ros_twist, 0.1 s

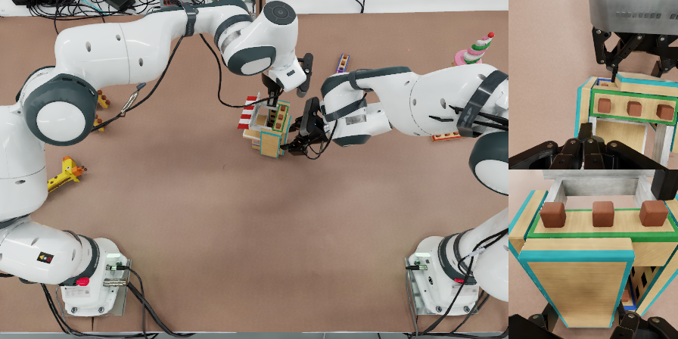R 386 -69 64, 15 71 -69, 97 -24 -3, 64. L 467 -26 171, 3 -1 -100, -98 18 -3, 1. Camera -89 23 1038, 35 1 -94, 0 -100 -1

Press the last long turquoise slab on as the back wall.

right_twist: {linear: {x: -0.039, y: -0.090, z: 0.013}, angular: {x: -0.03, y: 0.09, z: -0.18}}
right_gripper: {position: 0.023}
left_twist: {linear: {x: -0.011, y: 0.005, z: 0.123}, angular: {x: 0.01, y: 0.03, z: -0.01}}
left_gripper: {position: 0.000}
